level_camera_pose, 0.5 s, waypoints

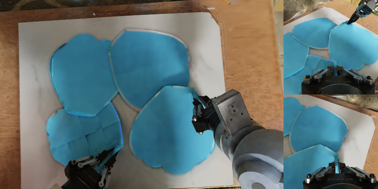R 101 791 95, -22 88 42, 89 0 46, 9. L -77 769 -17, 44 74 50, 76 0 -65, 9. Camera 837, -2 99 13, 100 3 0
R525698274478588542589500546009 L481692246544574550576500435009

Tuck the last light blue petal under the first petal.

R513703275478588541589500546000 L482696245544574550576499435000
